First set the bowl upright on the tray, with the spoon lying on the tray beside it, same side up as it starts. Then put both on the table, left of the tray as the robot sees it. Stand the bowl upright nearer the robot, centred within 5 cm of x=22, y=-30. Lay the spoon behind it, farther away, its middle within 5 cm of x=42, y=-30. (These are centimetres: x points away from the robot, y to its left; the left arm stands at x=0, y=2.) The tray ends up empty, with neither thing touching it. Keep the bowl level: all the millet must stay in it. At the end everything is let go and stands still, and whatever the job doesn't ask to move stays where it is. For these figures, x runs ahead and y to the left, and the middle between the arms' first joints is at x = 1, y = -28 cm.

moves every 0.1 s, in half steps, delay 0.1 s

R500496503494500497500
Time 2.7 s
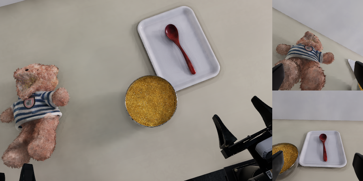C577 R560652274459524588591508540100 L435656240491524597581445521099

R498492504489500494500
R494482514478500485494
R490472524468500478494
R482470545458498471489
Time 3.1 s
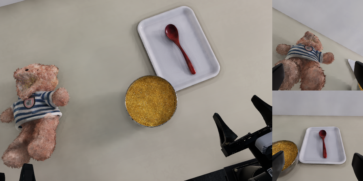C577 R560651275460533586592508539096 L435656240491524597581445521099

R475472560451498466492
R468490580446496463486
R465504591443496463490
R464530601441496465483
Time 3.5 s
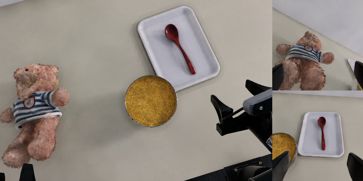C577 R555647285468562572592502539080 L435656240491524597581445521099

R459548605441496468487
R462574605441496468480
R465592602443494469486
R472612593445494472480
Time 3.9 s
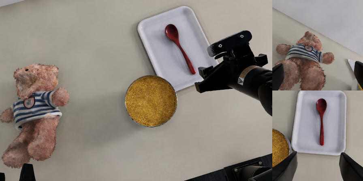C577 R548656303481587545591499541057 L435656240491524597581445521099

R478620584450494473486
R486616566455496476483
R490608551461496479489
R498582532472496485491
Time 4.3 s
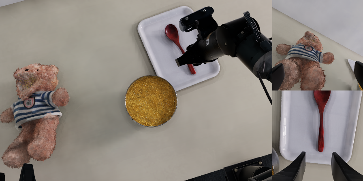C577 R543676317493598518590499543033 L435656240491524597581445521099

R502560523479496490500
R504532513489498494500
R504514507493498496500
R504504502
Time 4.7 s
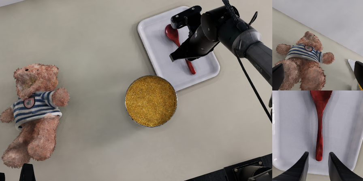C577 R543685320497600508590499544027 L435656240491524597581445521099

R504502502
R504504502
R504504502
R504504502
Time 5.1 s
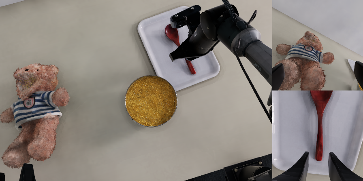C577 R543685320498600507590499544027 L435656240491524597581445521099

R503502500
hold
hold
hold
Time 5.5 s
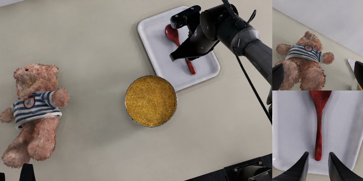C577 R543686320498600506589499545027 L435656240491524597581445521099

R497516506
R496534510
R495554513
R494568514
R494566511
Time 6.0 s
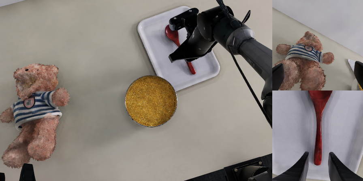C577 R543691321499600504589499545027 L435656240491524597581445521099

R496562507
R496540504
R496520501
R496508501
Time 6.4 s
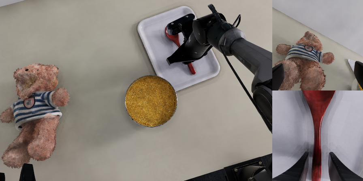C577 R543700322499600504589499545027 L435656240491524597581445521099

R497504500
R496502498
R496504498
R496502498501500501473
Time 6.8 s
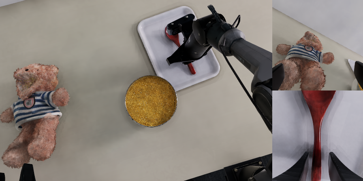C577 R543700322499600505589499545027 L435656240491524597581445521099

R496500498501500501473
R497500500501500501487
R499500499501500501489
R499500499501500501489
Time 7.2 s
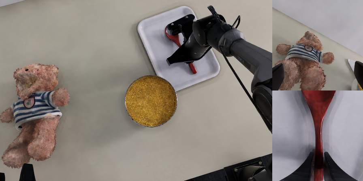C577 R543701322499600505589498545012 L435656240491524597581445521099

R499500499500500500489
hold
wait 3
R500498500500494500490
R501496499500490500490
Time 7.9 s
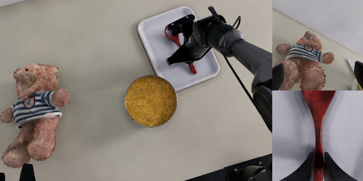C577 R543700322499600506589498545012 L435656240491524597581445521099

R503492497500476500490
R503488497500466500490
R506486494500452500490
R510482493500446500490
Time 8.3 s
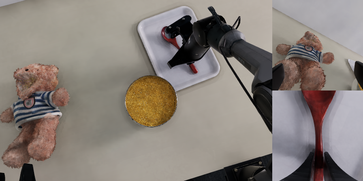C577 R542700322498600506582499557012 L435656240491524597581445521099

R516480490500438500490
R517480489500436500490
R517486486499436501490
R517490486499440501490
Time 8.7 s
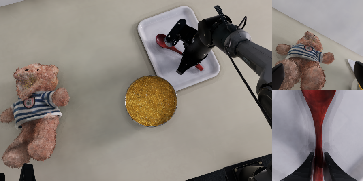C577 R543699320496600505558499582012 L435656240491524597581445521099

R513494488499448501490
R512494489500458500490
R509500492500474500490
R509508495500488500490
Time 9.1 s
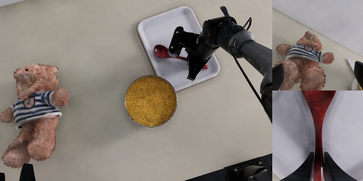C577 R545700318494600503532499595012 L435656240491524597581445521099

R507504499
R504500502
R504498502
R504500502
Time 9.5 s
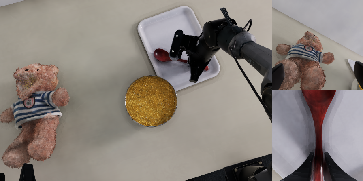C577 R546700317494600502529500596012 L435656240491524597581445521099

R504500502500500503515
R503498503500500503515
R504498502500500500512
hold
hold
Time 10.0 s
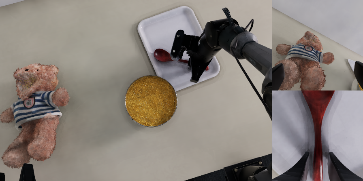C577 R546701317493600502529500596026 L435656240491524597581445521099

hold
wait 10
R500486500
R503472500
R495438489501502501500
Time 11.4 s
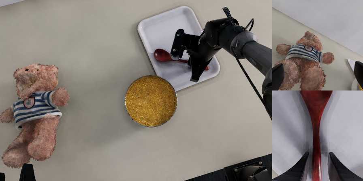C577 R546700318493600503529499596026 L435656240491524597581445521099

R488414479
R466392453500504503500
R446384432500506503500
R426402405501508504500
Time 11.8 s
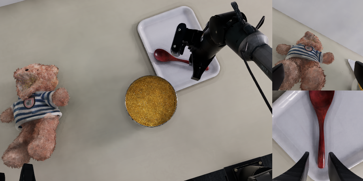C577 R543685314492600505530498595026 L435656240491524597581445521099

R415424388503508503500
R410464373503508503495
R408492366500508503495
R408508366500510503500
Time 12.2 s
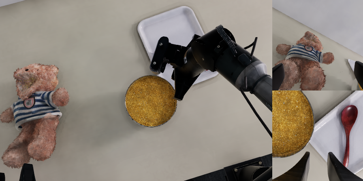C577 R528672297490599508533496594023 L435656240491524597581445521099

R405512372503510503500
R413512389506510503500
R423512402506510503500
R445510431503508503500
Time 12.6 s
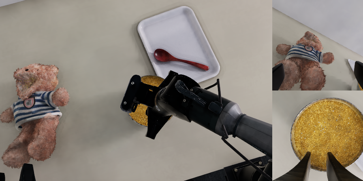C577 R512673276490599510536494593022 L435656240491524597581445521099

R462510451503506503500
R479510475
R489510491
R496510498
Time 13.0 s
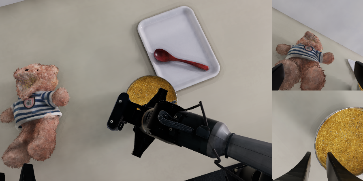C577 R507673268488599512539493592022 L435656240491524597581445521099

R499510501
R499512501
R499512501
R499510501
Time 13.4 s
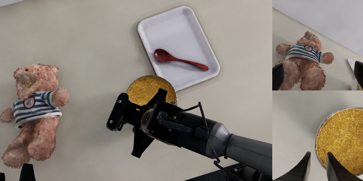C577 R506674268488599512540493592022 L435656240491524597581445521099

R500506500
hold
hold
hold
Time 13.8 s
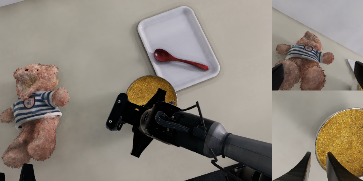C577 R506674268489599512539493592022 L435656240491524597581445521099

R496516498
R493530498
R493550498
R496560498
R497558500
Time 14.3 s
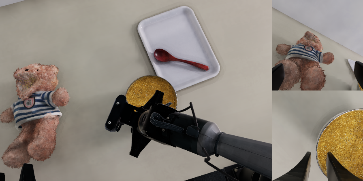C577 R505680268489599512539493592022 L435656240491524597581445521099

R497550500
R497530500
R497514500
hold
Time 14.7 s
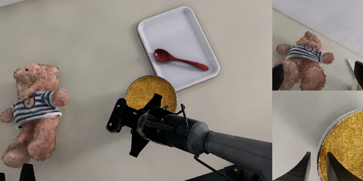C577 R505687268489599512539493592022 L435656240491524597581445521099

hold
hold
hold
R501500499500500500479
R501500499499500499479
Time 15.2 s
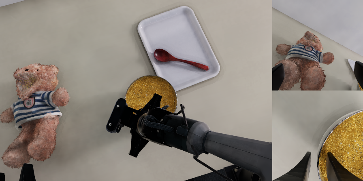C577 R505687268489599512539493592015 L435656240491524597581445521099

R501500499499500499491
hold
hold
hold
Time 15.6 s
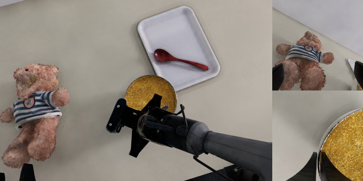C577 R505688268489599512540493592004 L435656240491524597581445521099

R501482501
R501466501
R499452501
R493438504
R487442507505498509497
R481452509505498511497
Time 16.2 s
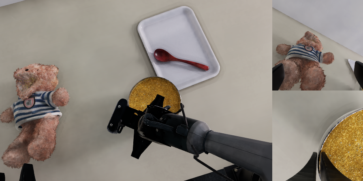C577 R507685267495599509540494591004 L435656240491524597581445521099

R483464508505498511497
R484468510505498509497
R486470508505498509497
R486470508507498510497
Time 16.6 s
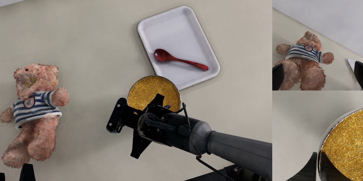C577 R507684267494599509540494591004 L435656240491524597581445521099

R487474510505498509497
R490482507504498507497
R494490506
R497496503
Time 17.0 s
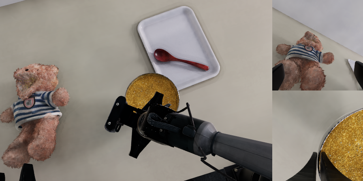C577 R505680267490599511540494591004 L435656240491524597581445521099

hold
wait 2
R503500511
R508498523
R517492547
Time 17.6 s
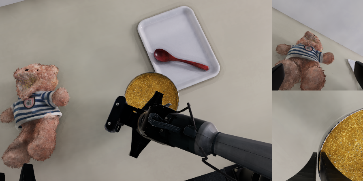C577 R505680268490599512539493592004 L435656240491524597581445521099

R525488567
R535484591
R541484604
R548488611
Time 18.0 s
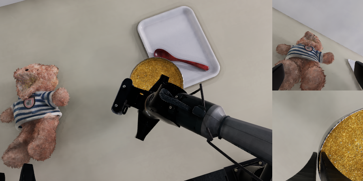C577 R509677280488598513539492592004 L435656240491524597581445521099

R550496613
R550504613494500497497
R547506613493500498497
R545510614494500500497
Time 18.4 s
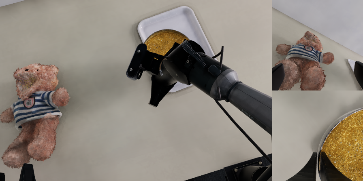C577 R518676300489599513539492592004 L435656240491524597581445521099

R545512614
R543514608
R540514603
R528522578
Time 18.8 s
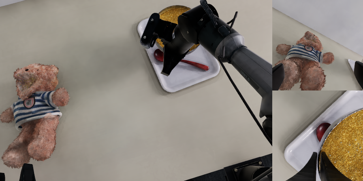C577 R525677319490599512538493592004 L435656240491524597581445521099

R520532558496502504497
R506542530496502504497
R500546514496502504497
R494538506
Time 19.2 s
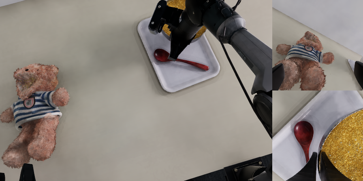C577 R530682328490599510538494592004 L435656240491524597581445521099

R493530504500504506497
R493520504500504506497
R494512503500504506497
R494506503
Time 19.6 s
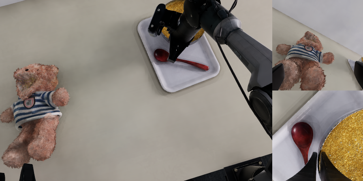C577 R530686328490599510538495593004 L435656240491524597581445521099

R494506503
R497504503498504504515
R497504503498504504515
R497506500498504504511
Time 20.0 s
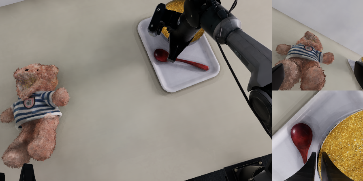C577 R529686329489599511538494592012 L435656240491524597581445521099

R500512492494502500500
R502514487493502498500
R505514487493502498500
R505514487493500498500
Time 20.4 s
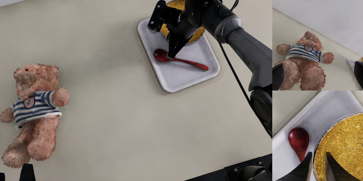C577 R528685331487598513539493592018 L435656240491524597581445521099

R505514487494500497500
R504510490
R503508494
R502506496
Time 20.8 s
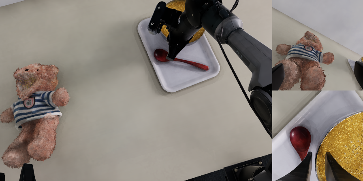C577 R529686330487598512539494592018 L435656240491524597581445521099

R501504499
hold
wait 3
R501488499
R503476497
